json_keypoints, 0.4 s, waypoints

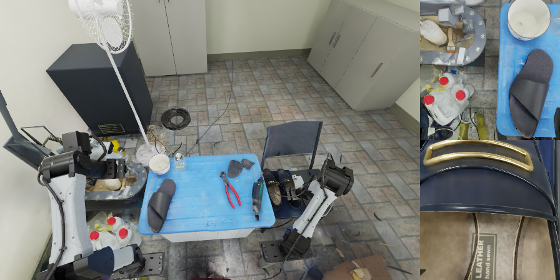R 310 -513 49, 48 4 -88, 6 -100 -1, 86. L 272 359 508, 47 2 -88, 2 -100 -1, 97. Camera -110 9 1090, 65 -4 -76, -9 -100 -2
{"right": {"points": [253.1, -517.4, 154.4, 307.3, -459.8, 49.8, 313.5, -565.4, 48.4]}, "left": {"points": [215.8, 356.7, 613.8, 272.7, 300.4, 507.0, 270.9, 417.3, 508.5]}}

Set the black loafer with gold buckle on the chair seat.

{"right": {"points": [254.4, -518.6, 155.0, 310.1, -479.3, 50.3, 314.1, -549.0, 49.6]}, "left": {"points": [215.8, 356.6, 613.8, 272.7, 299.8, 507.0, 270.9, 417.8, 508.4]}}
